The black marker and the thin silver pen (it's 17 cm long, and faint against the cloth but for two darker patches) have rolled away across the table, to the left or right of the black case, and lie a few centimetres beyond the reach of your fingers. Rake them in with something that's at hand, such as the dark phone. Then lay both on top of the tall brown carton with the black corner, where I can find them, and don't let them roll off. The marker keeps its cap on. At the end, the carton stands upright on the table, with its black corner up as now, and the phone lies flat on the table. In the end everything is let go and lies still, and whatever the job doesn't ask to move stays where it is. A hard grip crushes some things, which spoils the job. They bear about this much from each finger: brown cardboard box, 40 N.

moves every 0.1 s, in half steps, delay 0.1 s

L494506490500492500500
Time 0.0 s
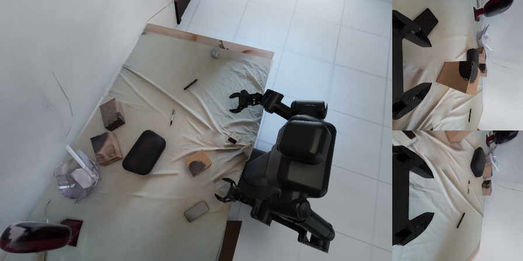C573 R550831402420559507508498600094e667785347 L526829262427556539547500588095e644764204

L488512479499484498500
L472528455500464496492e491520516
L459540434500448496492e486534531
L453552424500440494488
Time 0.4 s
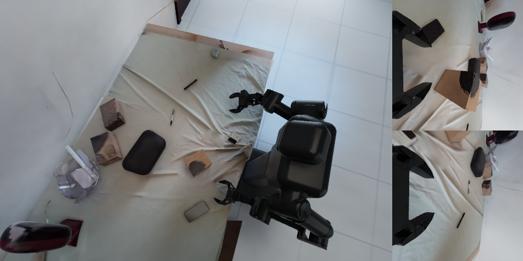C573 R550831402420559507508498600094e667785347 L523832256422557528533499594094e644765206

L448558417502432493491
L442560413502428495495e441566542
L443564415500428496500e419568523
L453558439499444496500
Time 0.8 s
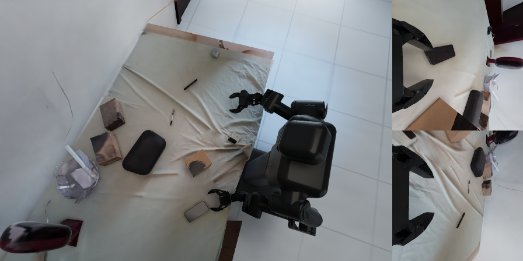C573 R550831402420559507508498600094e667785347 L512845235423561482477499597082e637778219

L462552459501456497500
L480538476501470497500e450530509
L487526490499482498500e462518496
L494514500500492500500
